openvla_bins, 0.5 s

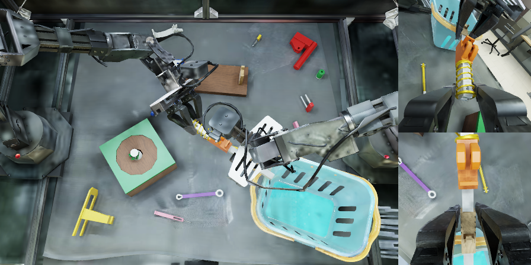R 94 52 736, -24 12 96, 57 -79 24, 18. L -6 -12 766, 53 83 17, -54 48 -69, 23. Camera 862, -2 -32 -95

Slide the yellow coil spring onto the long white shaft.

128 129 128 128 128 127 0 131 131 127 128 128 128 0
